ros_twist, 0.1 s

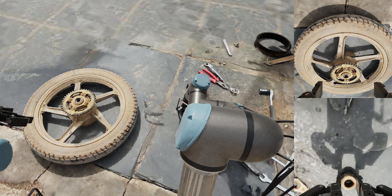R 657 -195 22, 17 12 -98, -59 81 -1, 28. L 331 421 352, 55 -16 -82, 29 96 0, 87. Camera -29 -69 966, 63 7 -78, 12 -99 0

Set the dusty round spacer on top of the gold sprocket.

right_twist: {linear: {x: -0.014, y: 0.105, z: 0.211}, angular: {x: 0.00, y: 0.00, z: 0.00}}
right_gripper: {position: 0.000}
left_twist: {linear: {x: 0.000, y: 0.000, z: 0.000}, angular: {x: 0.00, y: 0.00, z: 0.00}}
left_gripper: {position: 0.087}
